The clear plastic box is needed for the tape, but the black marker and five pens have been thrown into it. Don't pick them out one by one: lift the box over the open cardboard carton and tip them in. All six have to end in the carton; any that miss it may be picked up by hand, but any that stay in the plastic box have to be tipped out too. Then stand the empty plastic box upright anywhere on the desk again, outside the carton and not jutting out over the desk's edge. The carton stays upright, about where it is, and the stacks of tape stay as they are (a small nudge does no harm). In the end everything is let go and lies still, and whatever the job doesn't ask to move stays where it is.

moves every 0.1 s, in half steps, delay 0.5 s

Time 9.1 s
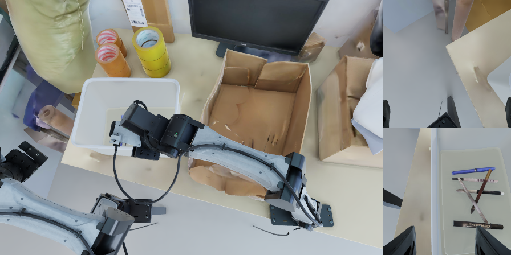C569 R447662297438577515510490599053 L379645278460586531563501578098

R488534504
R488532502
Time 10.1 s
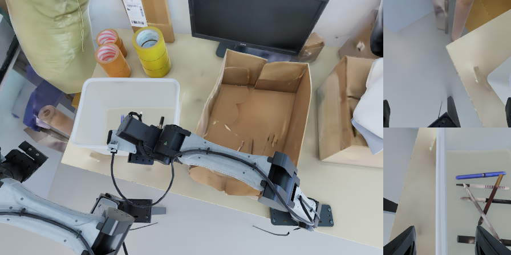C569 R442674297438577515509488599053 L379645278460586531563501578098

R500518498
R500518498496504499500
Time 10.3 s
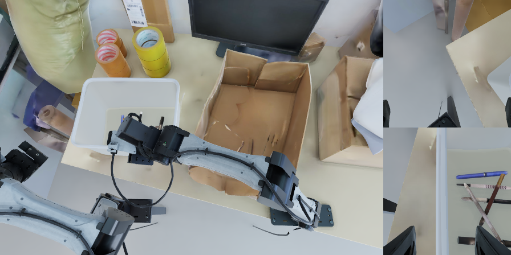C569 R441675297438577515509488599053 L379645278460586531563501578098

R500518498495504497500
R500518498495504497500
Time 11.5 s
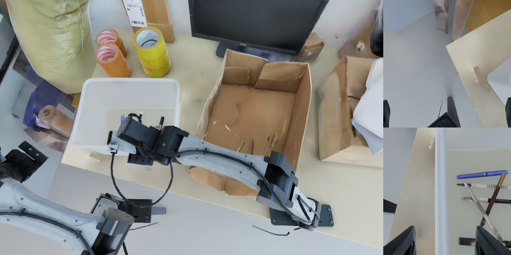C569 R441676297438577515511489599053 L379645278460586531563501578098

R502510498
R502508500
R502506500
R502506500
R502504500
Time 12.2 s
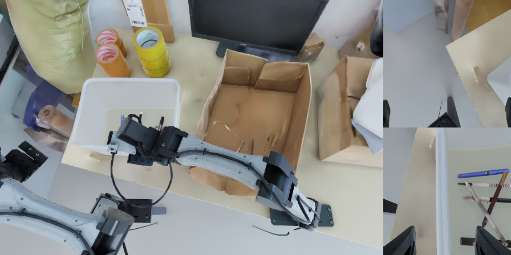C569 R441677297439578515511490599053 L379645278460586531563501578098

R502504500500500500460
R502504500502500500467
R505508495497500496486
R507510495495500497491
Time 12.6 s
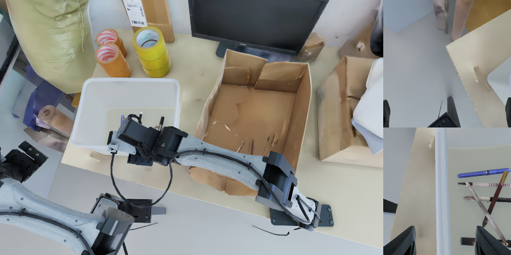C569 R441677297439578515511490599053 L379645278460586531563501578098

R507510493495498497491
R507510493495498497491
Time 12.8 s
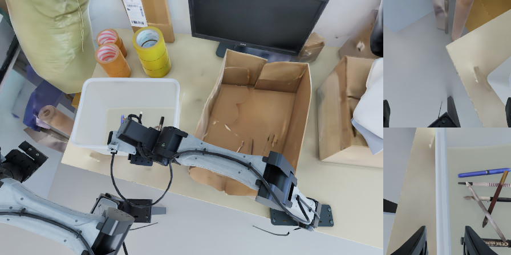C569 R440677298438577517512488599015 L379645278460586531563501578098

R504478497496498501491
R503444504495498505491
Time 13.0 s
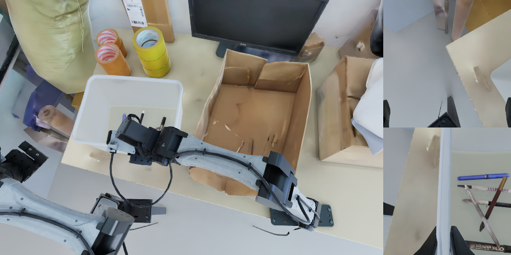C569 R440676298438577517512488599010 L379645278460586531563501578098

R494400515491496518491
R486356528491494532491
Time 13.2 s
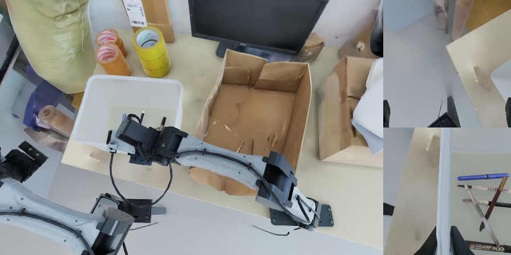C569 R440676298438577517512488599010 L379645278460586531563501578098

R487362524493494533491
R489378520501494532491
R486394512508494529491
R482398513513494530491
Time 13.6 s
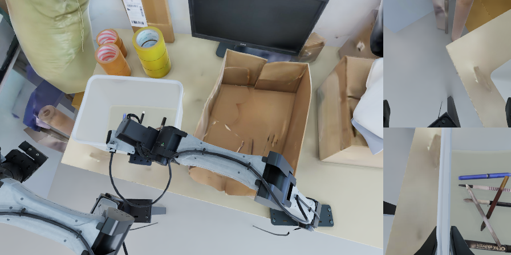C569 R440675297439578514512492599010 L379645278460586531563501578098

R482398513513494530491
R482398513513494530491
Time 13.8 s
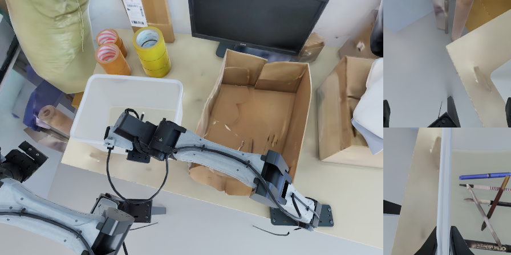C569 R440671299438578509513499599010 L379645278460586531563501578098

R482398513513494530491
R482398513513494530492
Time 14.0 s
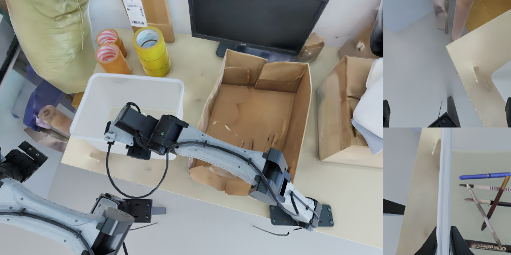C569 R441671299438578509513499599010 L379645278460586531563501578098

R482398513513494530492
R482398513513494530492
R481400511512494528492
R481406511514496528492
R484416513516498524492
R488432514515498520492
R488432516517500520492
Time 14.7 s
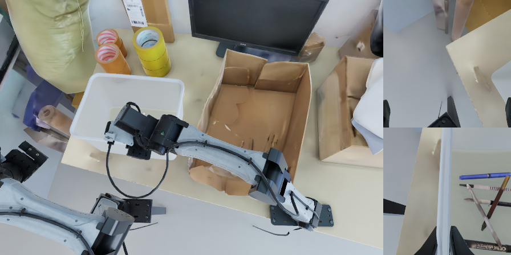C569 R441671299438578508513500599010 L379645278460586531563501578098

R488434516517500520492
R487410522514500528492
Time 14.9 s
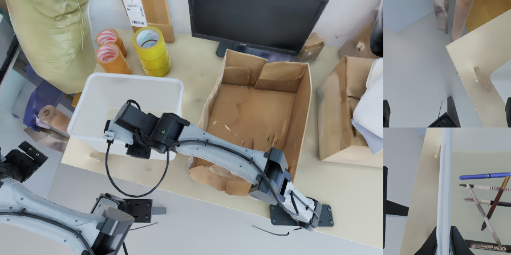C569 R440667298435576506511502599010 L379645278460586531563501578098

R486384530510498537492
R492346538504498550492
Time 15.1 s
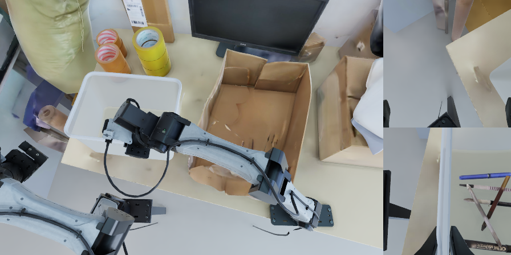C569 R440667298435575506511502599010 L379645278460586531563501578098

R491352534505498548492
R495334533502498554492
R493352519507498547492
R507320509503496556491
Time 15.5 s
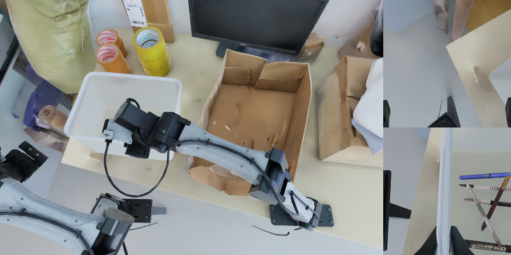C569 R440667298434575504510504599010 L379645278460586531563501578098

R504328501508496553492
R502334498511494549491
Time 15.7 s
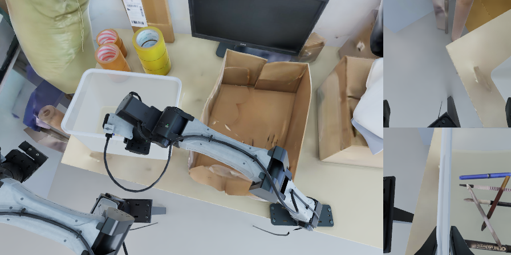C569 R440662302429571502511508599010 L379645278460586531563501578098

R499352496519494544492
R512336498510494551492
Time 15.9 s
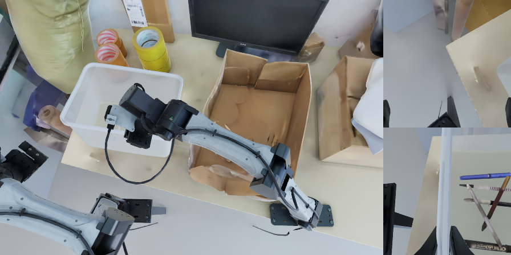C569 R441660304427569501512512598010 L379645278460586531563501578098

R512350500509494547492
R512358500513496545492
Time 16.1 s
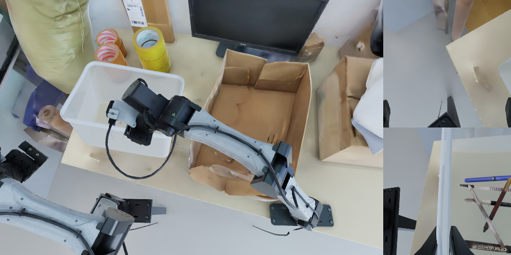C569 R442655305424565498513518598010 L379645278460586531563501578098

R530332499510496549492
R523346494511494547492
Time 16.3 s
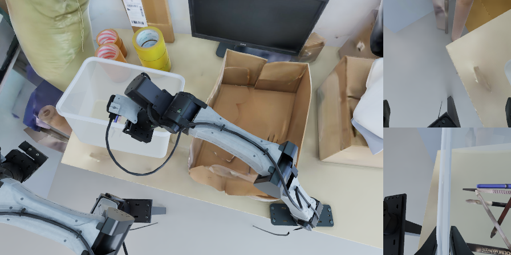C569 R442652305422562498512518598010 L379645278460586531563501578098

R543322489502492552492
R533342489508494549492
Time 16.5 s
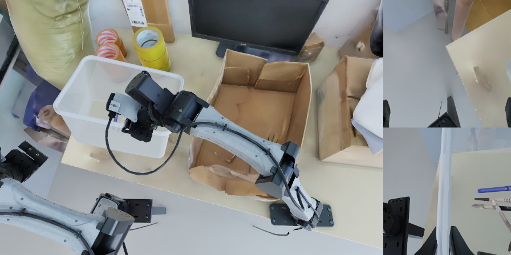C569 R442650305420560495511523597010 L379645278460586531563501578098

R552326484500492553492
R538346482507492547491
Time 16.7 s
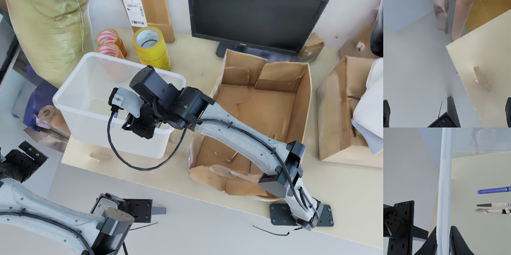C569 R444646306418557496512524596010 L379645278460586531563501578098

R555330477502490550491
R539352478507490545491
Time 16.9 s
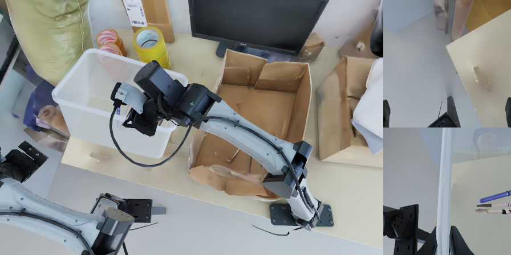C569 R446641306415553494512529595010 L379645278460586531563501578098

R559338475501490546491
R545360475506490542491
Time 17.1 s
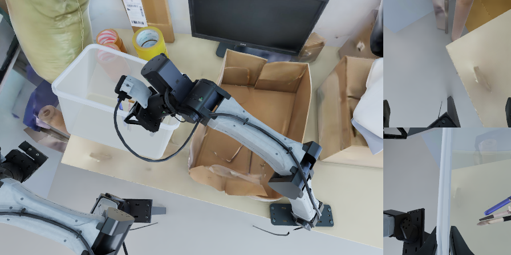C569 R450636307413549494512533594010 L379645278460586531563501578098

R564344470501488544491
R550364470508488541491
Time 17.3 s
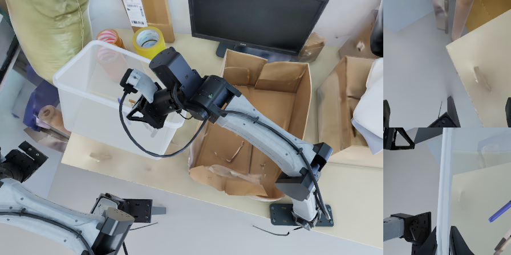C569 R453630307411544492511538592010 L379645278460586531563501578098

R562356468504488542491
R570348467502488542491
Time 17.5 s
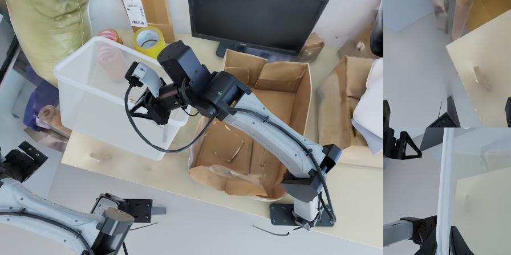C569 R456625307409540491510543590010 L379645278460586531563501578098

R558368467506488538491
R541386465513488532491
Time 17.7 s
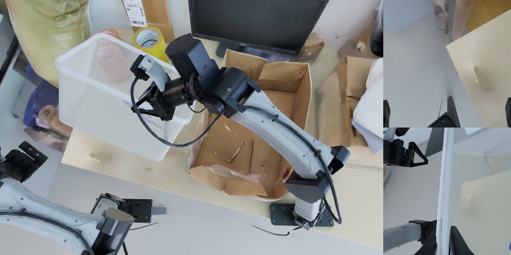C569 R459620308407536490509547588010 L379645278460586531563501578098

R525404462519488530492
R517412463521486529491
